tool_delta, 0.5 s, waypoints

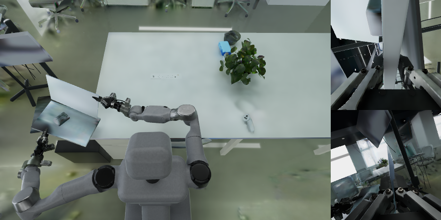R -456 1010 651, -94 -21 28, 23 25 94, 7. L -789 1164 485, 2 3 100, -22 98 -3, 24. Camera 1325, 1 88 48, 100 -1 0

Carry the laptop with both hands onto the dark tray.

R481499501500499500493 L497512501500499501476
